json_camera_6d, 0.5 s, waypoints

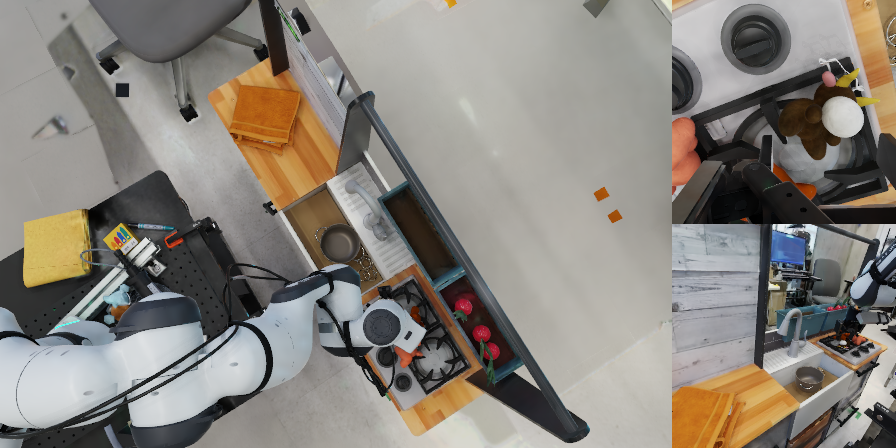R 141 229 1220, 15 10 98, -16 -98 12, 70. Camera 1308, 1 -11 -99
{"arm": {"position": [0.141, 0.229, 1.220], "rotation": [-0.975, 0.179, 0.134, -0.162, -0.979, 0.123], "gripper": 0.070}}

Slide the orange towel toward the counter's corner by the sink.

{"arm": {"position": [0.071, 0.228, 1.141], "rotation": [-0.977, 0.179, 0.117, -0.165, -0.979, 0.122], "gripper": 0.070}}
